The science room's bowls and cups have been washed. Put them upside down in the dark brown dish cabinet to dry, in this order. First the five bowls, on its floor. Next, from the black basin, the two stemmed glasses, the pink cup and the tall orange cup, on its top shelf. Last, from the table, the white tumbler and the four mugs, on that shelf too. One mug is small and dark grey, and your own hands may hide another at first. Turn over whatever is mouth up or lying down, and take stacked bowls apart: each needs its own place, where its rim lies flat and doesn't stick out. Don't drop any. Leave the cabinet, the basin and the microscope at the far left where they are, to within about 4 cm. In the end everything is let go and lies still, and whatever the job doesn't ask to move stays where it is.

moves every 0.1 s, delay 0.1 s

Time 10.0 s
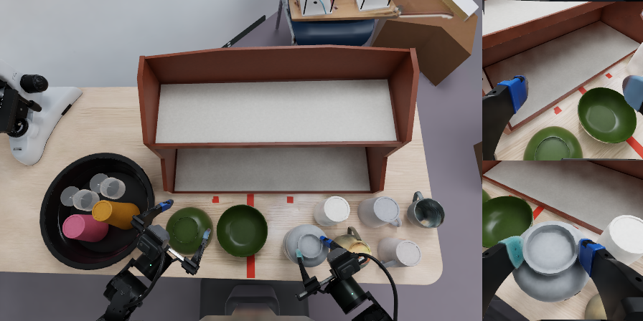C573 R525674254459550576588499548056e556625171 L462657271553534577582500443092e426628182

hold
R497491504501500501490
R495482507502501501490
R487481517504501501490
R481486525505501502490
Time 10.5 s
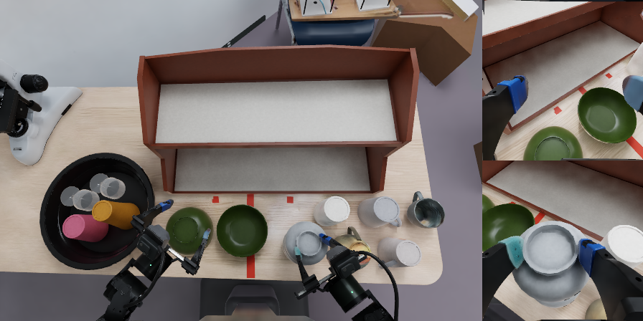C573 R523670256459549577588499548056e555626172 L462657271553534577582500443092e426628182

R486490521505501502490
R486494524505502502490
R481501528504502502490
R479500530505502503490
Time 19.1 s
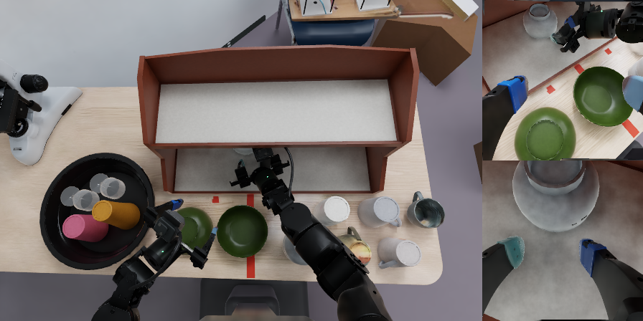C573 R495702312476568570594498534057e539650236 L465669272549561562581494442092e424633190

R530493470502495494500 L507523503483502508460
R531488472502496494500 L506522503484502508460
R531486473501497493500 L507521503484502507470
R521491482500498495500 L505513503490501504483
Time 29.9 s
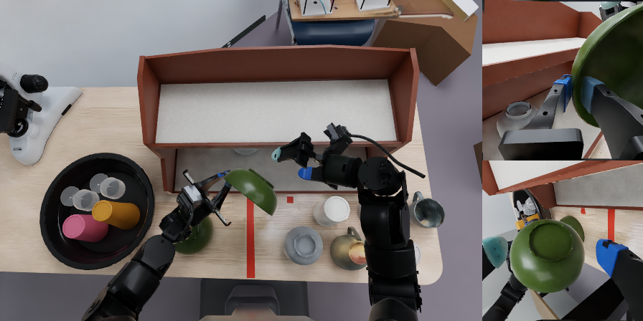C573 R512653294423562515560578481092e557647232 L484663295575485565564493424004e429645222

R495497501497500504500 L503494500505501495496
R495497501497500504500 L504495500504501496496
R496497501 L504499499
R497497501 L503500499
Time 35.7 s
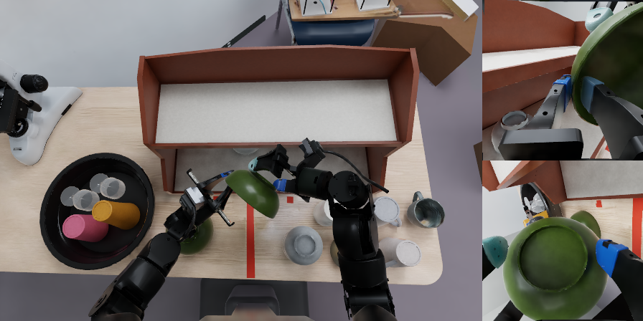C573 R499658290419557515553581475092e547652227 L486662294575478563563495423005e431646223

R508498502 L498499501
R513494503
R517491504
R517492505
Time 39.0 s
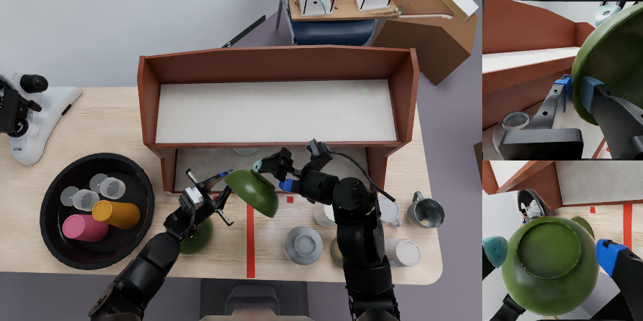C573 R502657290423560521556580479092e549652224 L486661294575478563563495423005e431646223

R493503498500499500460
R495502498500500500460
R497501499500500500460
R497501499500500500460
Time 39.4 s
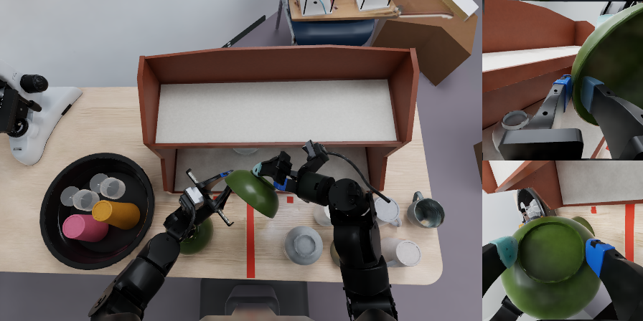C573 R500658290423560521556580479070e548652224 L486662294575478563563495423005e431646223

R497501499500500500460
R498501499500500500460
R498501499
R498501499
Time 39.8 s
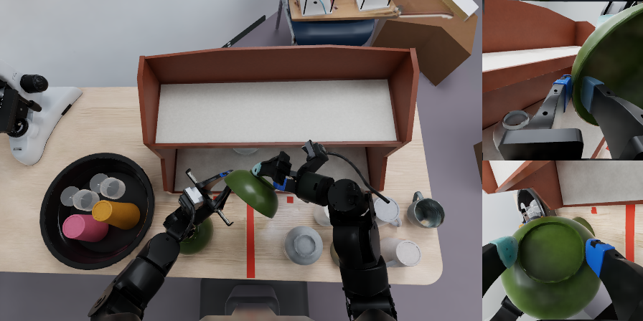C573 R500658290423560522556580479070e548652224 L485662294575478563563495423005e431646223

R499501499
hold
hold
L501499500500500500522
L501500500500500500522
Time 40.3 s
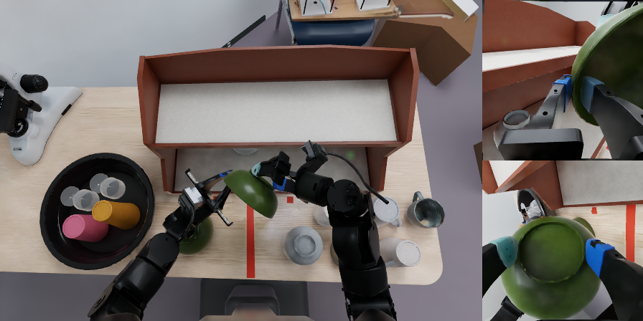C573 R500658290423560522557580479070e548653224 L485661294574478563564494423009e431646223

L501501500500501501517
L501502500
hold
hold
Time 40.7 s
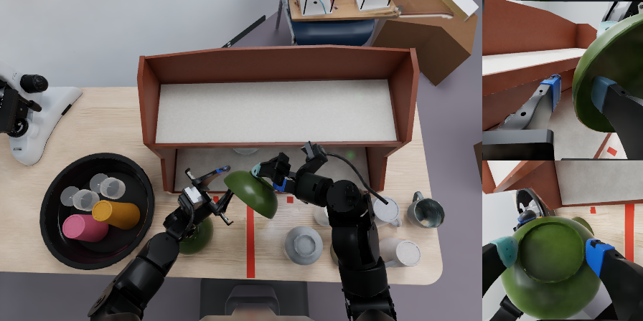C573 R500658289423560521557580479070e548652224 L485661295574477563564495423026e430646223

hold
R507497506 L498502498
R514495510 L495503496
R515498513504502496490 L491504493
R512503512508503491490 L488506491
R508508509511504488490 L486508488498499500500
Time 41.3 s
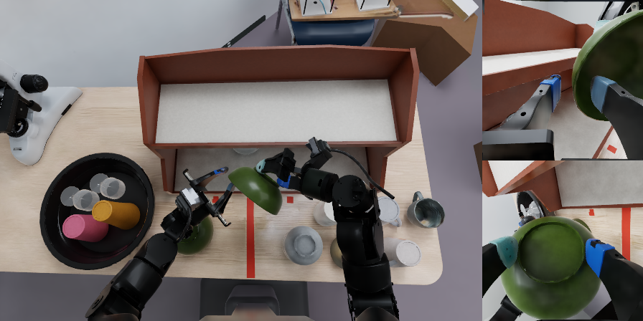C573 R504658293426562524559578481070e549652225 L483661293575477563563495423026e429645222

R506511508513505486490 L484508487
R505516506512505485490 L482511486496496503500
R504519505512504485490 L482512486495494505500
R504519505512504485490 L481515482493493505500
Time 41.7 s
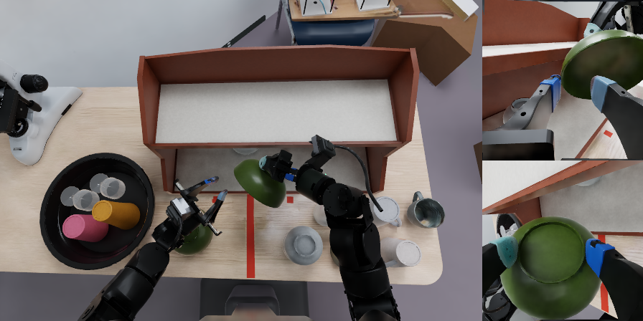C573 R506663297442569542573567490070e549652222 L476665288572483567567494426026e426643217

R503520505511504485490 L480516481492492505500
R502521505511504486490e491503487 L479518479492491506540
R500521505511504486490e489504487 L480518478492491506540
R499523504510504486490 L480519478491491506540
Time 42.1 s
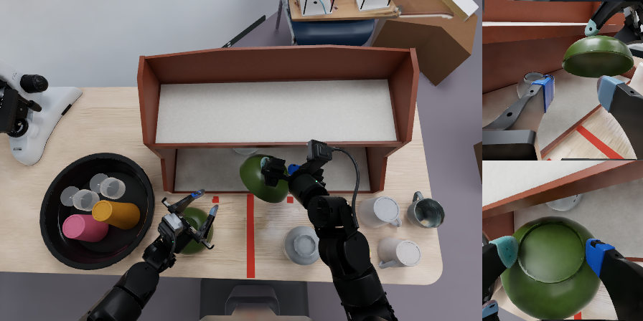C573 R508670300462571559586551494070e547653218 L468672280565495576576493435058e422639209

R498523504511504486490 L481518478491491506534
R500524504511504486490 L481518479491491507522
R500525502510503486490 L481518479491492507509
R502526503510503485490 L482518479492492506500
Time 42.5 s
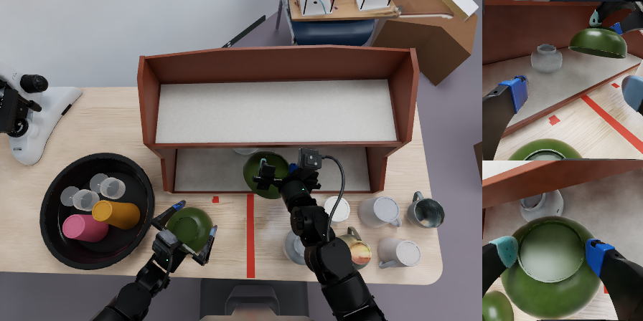C573 R509679303480566572594533496070e544654215 L461680272555511583584493446091e419635202

R503527503509503484490 L482518479492491506500e500493483
R505526504510502484490 L482518480491491506500
R506524506511501485490 L483517481491491506500
R504515504506500491490 L490510488494495503500
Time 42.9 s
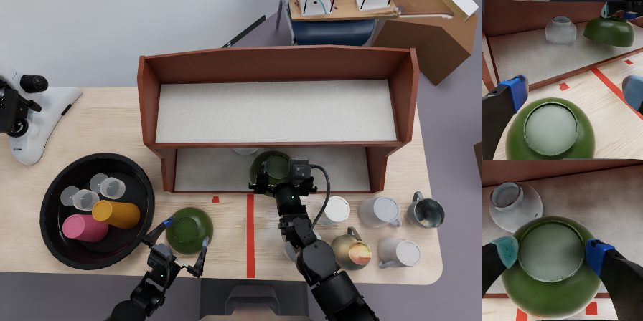C573 R512689305496557582599512496070e541654215 L454687265543525587590496457091e419632197

R502509505505500493490 L491509489495495503500
R502504509508499492490 L489509490495494504500
R502507507506499492490 L490510489494495504500
R501506508504500496490 L492507491496495503500
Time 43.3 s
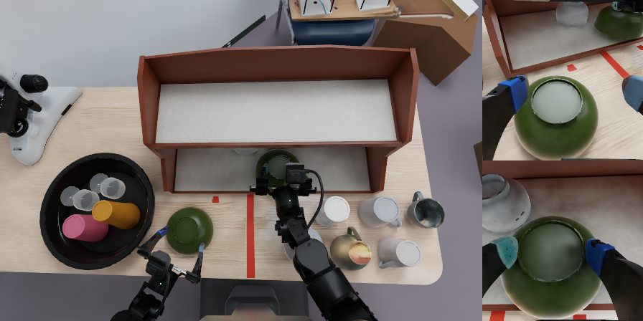C573 R513694306501552586600502497070e540655217 L450690261536533587593497463091e419631194

R500504510 L493506493497495502500
R499502510501500499490 L494506493496496502500
R499501509 L495505494496497502500
R500503507e502499510 L495504495497497502500
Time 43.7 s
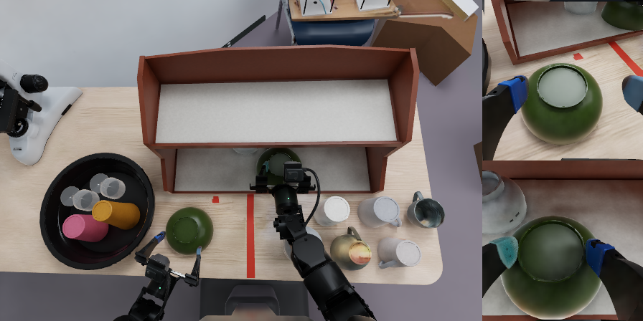C573 R513695309503550587600500497070e538654220 L448692259530538588595499468091e419630193

R500505505e502499510 L496503496497497502500
R500508504 L496503496497497502500
R502508502 L498502497
R502507500498500500523 L498501498
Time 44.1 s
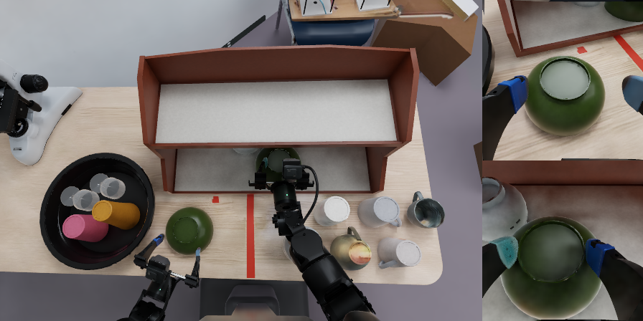C573 R513695311503547588600500497070e538654223 L447693258527541587596500470091e419630192

R501505498498500500523 L498500499
R501505498499500500519
hold
hold
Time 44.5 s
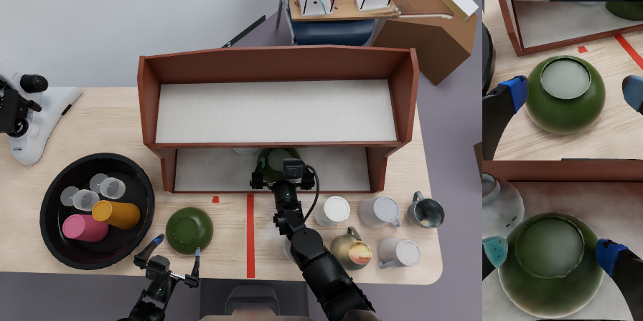C573 R514697311503549587600500497091e538654223 L447693257527541587596500471091e419630192

hold
hold
hold
hold
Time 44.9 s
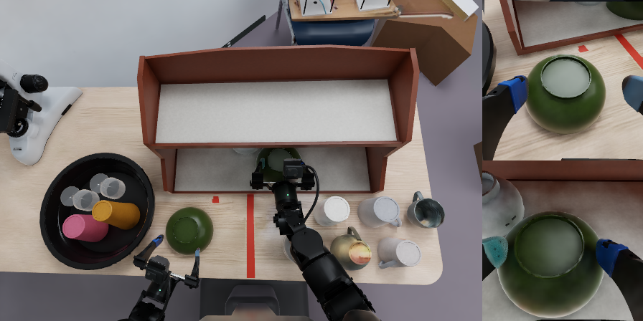C573 R514697311503549587600500497091e538654223 L447693257526541587596500471091e419629192

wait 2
R500494498
R500489497
R501489492497502500500
R504494487494504499500
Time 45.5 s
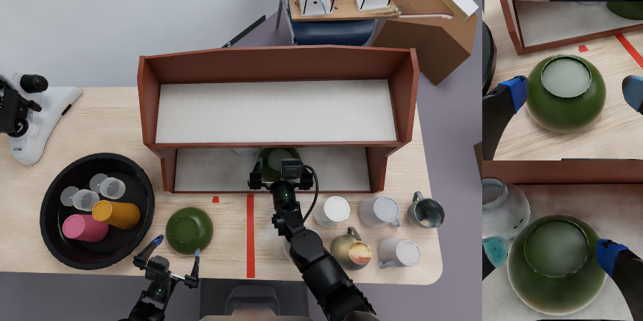C573 R512694310503551586600502496091e538654221 L446693257526541587596500471091e419629192

R500501476489506501481
R498506467485507502481
R493514466483507502489
R491520470483507502500
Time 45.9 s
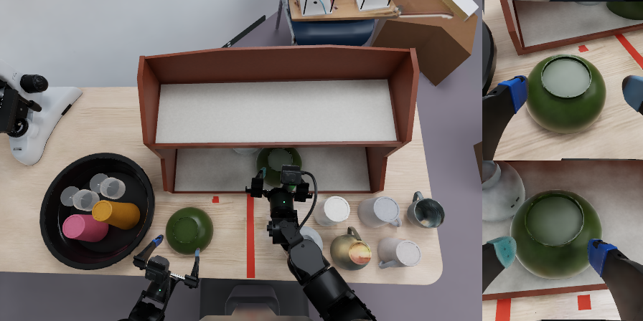C573 R512696299509566574599502486073e538655216 L446693257526541587596500471091e419629192

R490523481484508503500e479501496
R489522491486507503500e475500503
R493516499489506503500
R496509505493504501500
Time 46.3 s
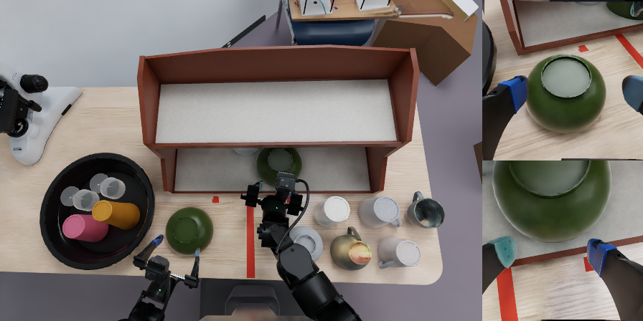C573 R509707292513581557597500477073e533655216 L446693257526541587596500471091e419629192

R504500515
R509498517501501500500
R514497523504501499500
R517497526506501498500
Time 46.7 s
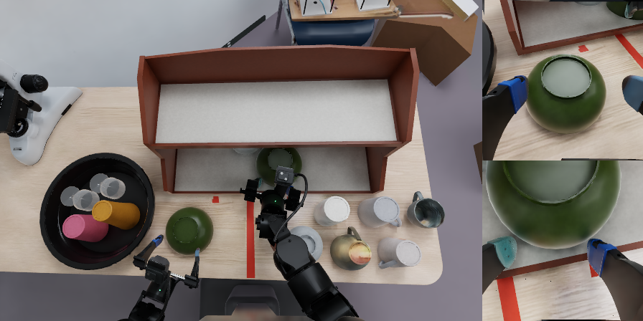C573 R510707298513581557597501476073e531655220 L446693257526541587596500471091e419629192

R520497529506501498500
R521497530506501498500
R523497530506501497500
R521497527505501497500
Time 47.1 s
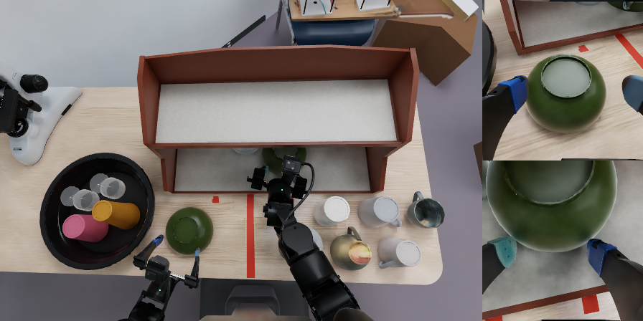C573 R515707307514577563597501476073e531654226 L446693257526541587596500471091e419629192

R516496520504501498500
R513496517504501499500
R512497516503501499500
R513498515502501499500
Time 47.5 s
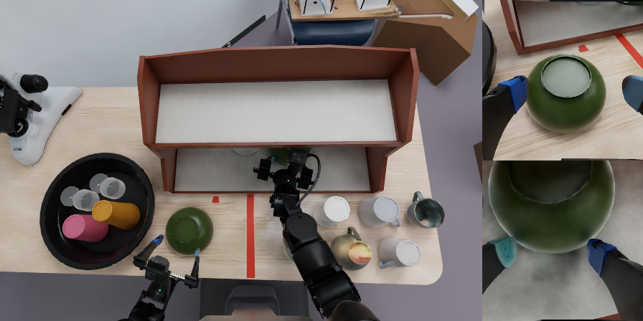C573 R519707313516574566597501476073e532653230 L446693257526541587596500471091e419629192

R511497513503501499500
R509496510503501499500
R509497509
R509498509e507497510
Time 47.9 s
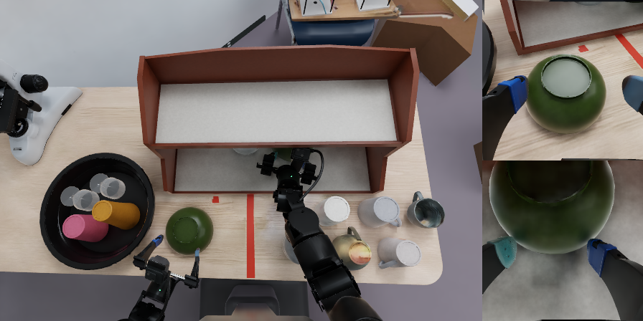C573 R521707316516572567597501476073e532652233 L446693257526541587596500471091e419629192

R510497510502501498500
R511496511503500497500
R509497508
R506497505
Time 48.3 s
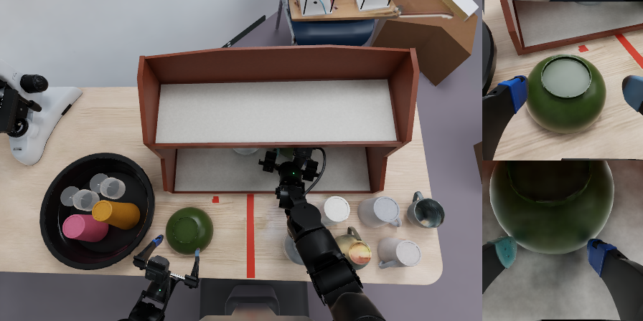C573 R523706319516571569597501476073e533651236 L446693257526541587596500471091e419629192

R505498503
R505498503
R505498503
R505497503
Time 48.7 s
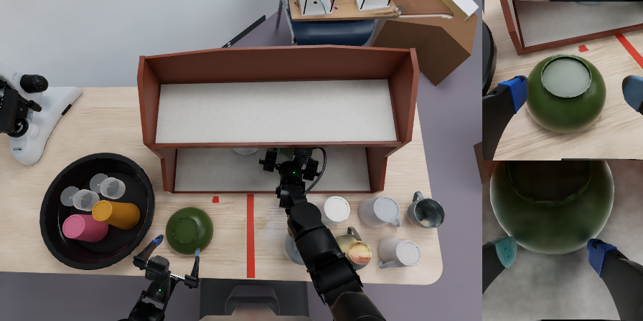C573 R523706319516571569597501476073e533651236 L446693257526541587596500471091e419629192

R504498502
R502499501
hold
hold
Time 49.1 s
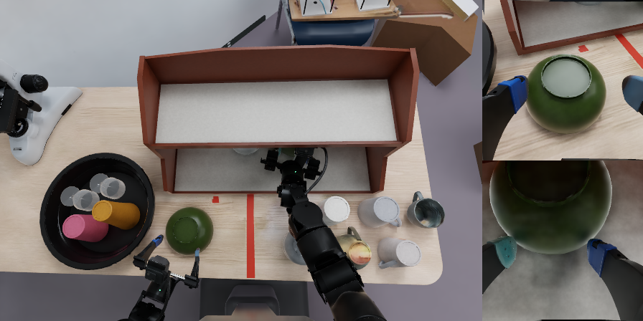C573 R524706320517570569597501475073e534651236 L446693257526541587596500471091e420630192

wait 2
R499500495 L502507508
R498500490 L503514515
R494501480 L505517519
R491504472498499499500 L506517516
R484500467499497498500 L506514512
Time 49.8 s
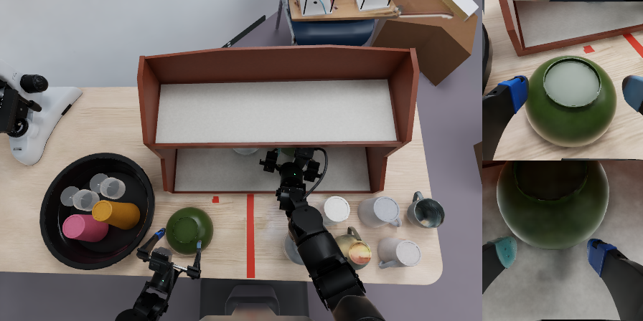C573 R522704316517569570597501475073e535652231 L447699263525541588596501472091e422635195

R481495465500496498500 L505510509
R484496472500497499500 L504507506
R489490474499497500500 L503504503500500499460
R491482474499497500500 L503502501500500499460
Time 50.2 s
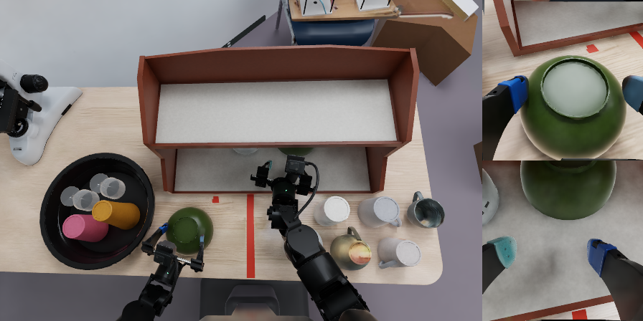C573 R516700306516569571598500479073e537654222 L448701266525540588596500472079e424638197

R492481479501497500500 L502502500500500500460
R500481480 L502503499499501500460
R508476481498499500500e508499476 L502503499499501500460
R509477486e502499477 L502503499499501501460
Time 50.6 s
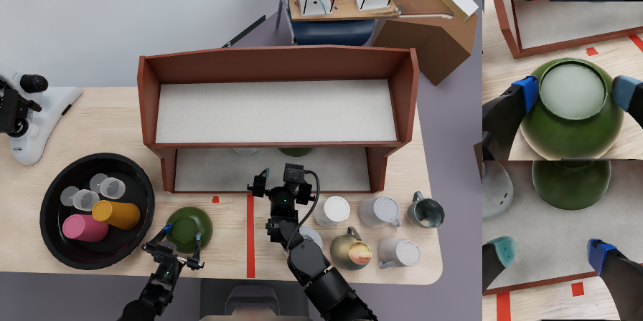C573 R515690299513568572598500483073e541654215 L448701266526539588596500472071e424638197

R516481486 L502503499
R521482485 L502503498
R525480489 L501503498
R529483489e505496479 L501498498
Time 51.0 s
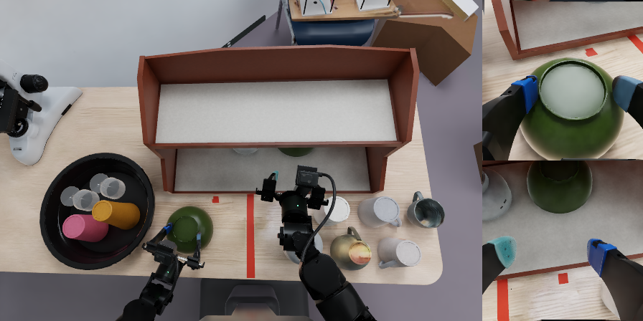C573 R522681295513568572598501482073e544653208 L448701267526539588596500472071e424638197

R531485488499501500500e502495476 L501494498
R530489487498504501500 L500491498
R527491487 L499487499
R533491488499502500500 L499485501
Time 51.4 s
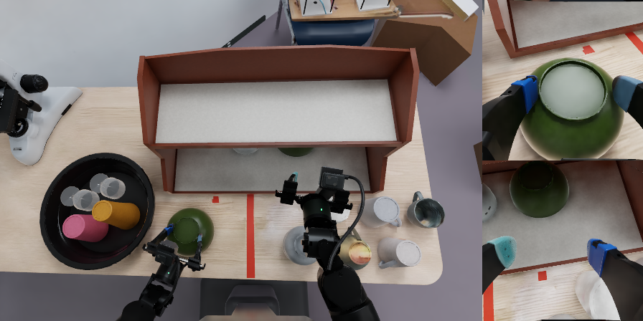C573 R533675292512569572598502481073e548651202 L449700265526543586596500471071e423637197

R533492488e512492484 L499484503
R530494488498502498500e509492485 L498489504
R526496488498502499500 L498493503
R523497490 L498494503
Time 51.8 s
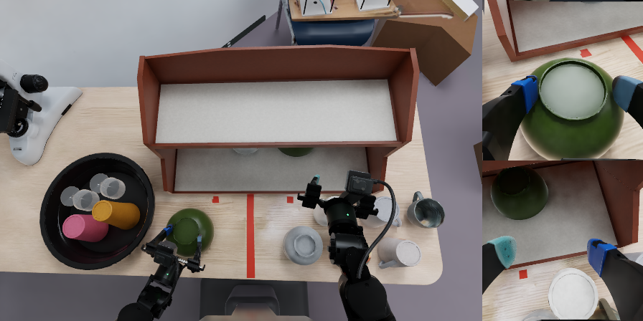C573 R545671289515569571597502478073e552649198 L449698265527543587596500471071e422635196

R519498492498501499500 L498494503
R514498494 L498494503
R511498494 L497494503
R509499494 L498496502
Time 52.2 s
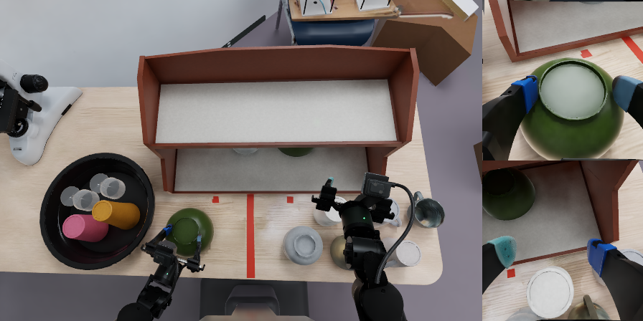C573 R550670287516570570597501477073e555647195 L449697265526542587596500471071e422635196

R509500495499501500500 L499497501
R508500496
R508499496
R508499496
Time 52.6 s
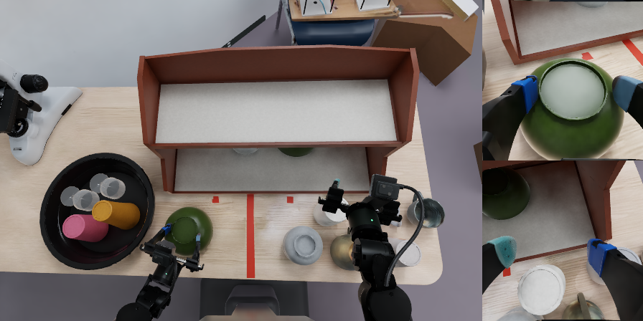C573 R553669286516570570597502476073e556646194 L449696266526541587596500471071e421635196

R507500496499501499500
R504501497
R501501498
R501501498
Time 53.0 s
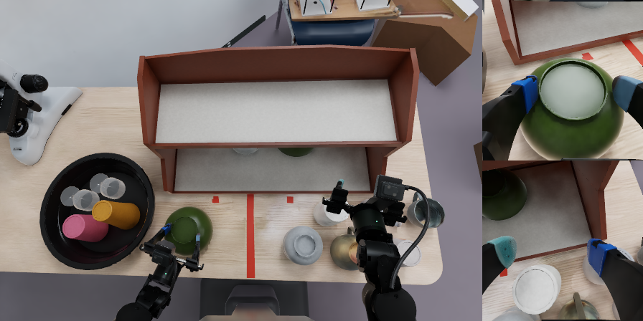C573 R555668285517570569597501476073e557645194 L449696266526541587596500471071e421635196

R501501498
R501501498
R501501498
hold
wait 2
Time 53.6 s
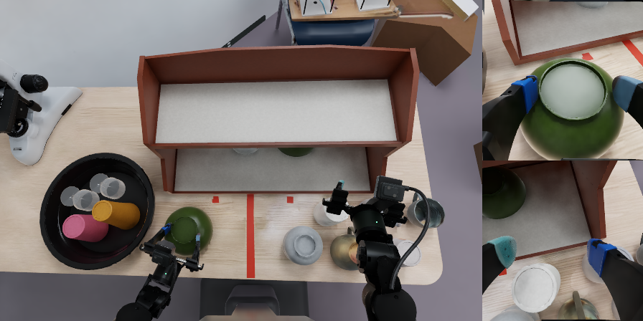C573 R555669285517570569597501475073e557644192 L449696266526541587596500471071e421635196

hold
R495502494501498500500 L504493505500497499490
R490504489501495499500 L508486511501495498490
R486508483501494500500 L514484521502493497490
R484509480501494500500 L517487528502491497490
R485510480499495501500 L517488527502492497490
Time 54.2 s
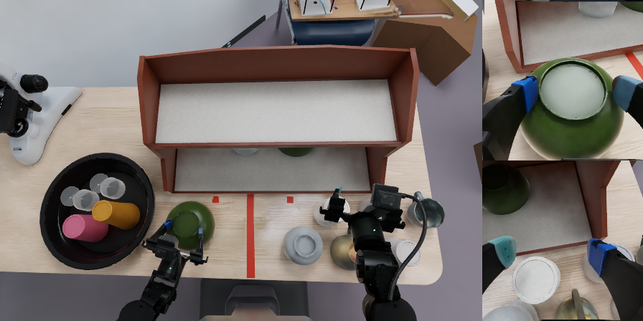C573 R552669280515567573598499482073e557641187 L452692272518540590598499481071e423637196

R484510479499494501504 L514491530502493497490
R482509478500493501500 L513496533501492498490
R482510477500494501500 L513496533502493498490
R483510477500494501500 L510499533501494499490
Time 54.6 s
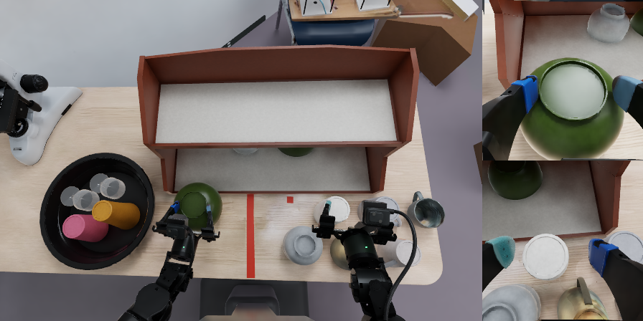C573 R546672273509566575599498490076e556636181 L456688285509537593600496492071e429643201

R482510476500493501500 L506502535499493500490
R484510477499494501500 L505501534500494500490
R484511477499494502500 L503504534500494501490
R483511477500493502500 L498508535498493502490
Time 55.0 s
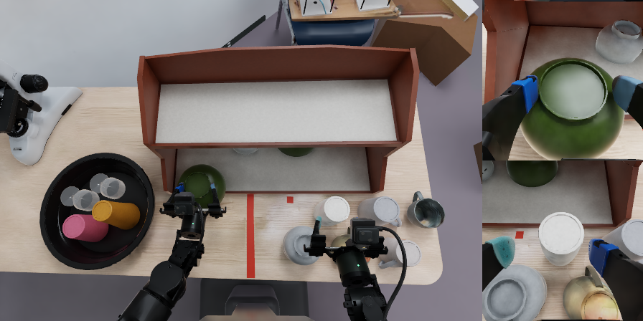C573 R541674266502563577600498499076e555631175 L457690297499538593600496503071e436648210

R485511477499494501500 L498506533499494502490
R484512476499493501500 L496507531499494502490
R483511476500493502500 L496509526498494502490
R484511477500493502500 L496507523498494502490
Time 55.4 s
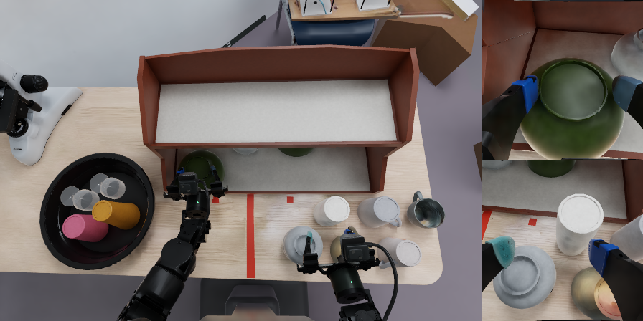C573 R535677258494562578600498509076e555626172 L455693309490540591599499511071e442651220

R487509481500494501500 L498507517499496501490
R489508484500495501500 L500506513
R491506487500496501500 L500505510
R493505489499496501500 L501503508
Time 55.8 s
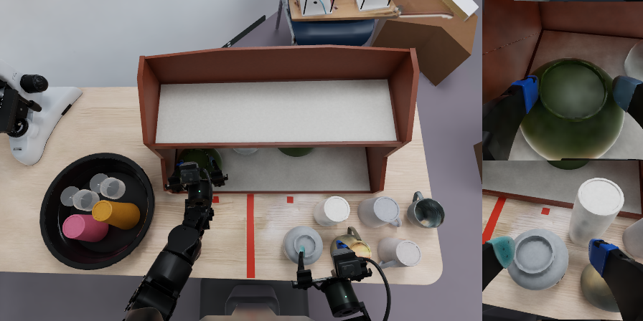C573 R531679252489560579599498515076e555623170 L454696314486541590599500515070e445651226

R493504491499497501500 L502502507
R495503494 L502501505
R495503494500498501500 L502502504
R494502494501496501500 L502504504
